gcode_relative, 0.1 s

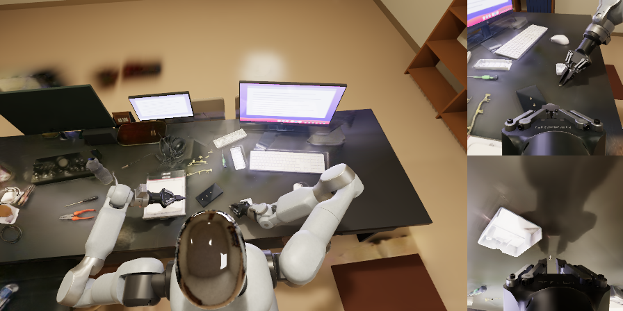R 385 -52 14, 47 53 -71, -74 67 1, 15. L 402 170 150, 14 -82 -56, -99 -17 0, 0. Camera -104 -43 1278, 54 -4 -84, -10 -99 -2

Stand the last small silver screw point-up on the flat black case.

T1 G91 G1 X1.3 Y-0.5 Z-1.5 A-0.1 B0.0 C0.1 S16.0
T2 G91 G1 X0.0 Y0.0 Z0.0 A0.0 B0.0 C0.0 S0.5
